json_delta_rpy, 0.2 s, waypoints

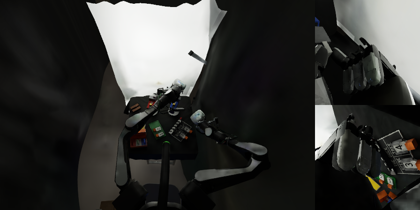R 424 -270 91, 0 1 -100, -92 -40 0, 97, tips 26 133 65, 32 7 74, 20 72 4, 37 72 -9, 51 70 -22. L 610 -104 191, -11 -27 -96, 87 -49 4, 9, tips 28 -89 79, 26 -53 80, 14 -73 20, 29 -74 7, 44 -78 -6. Camera -118 18 1182, 54 2 -84, 1 -100 -1

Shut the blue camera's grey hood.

{"right": {"position": {"x": 0.2, "y": 0.1, "z": -0.1}}, "left": {"position": {"x": -0.8, "y": 7.3, "z": -11.2}, "rotation": {"roll": 1.3, "pitch": 0.8, "yaw": 0.9}, "grip": 0.05, "thumb": {"thumb_x": 0.0, "thumb_y": -0.2, "thumb_z": 0.1}, "index": {"index_x": 0.1, "index_y": 0.5, "index_z": 0.2}}}
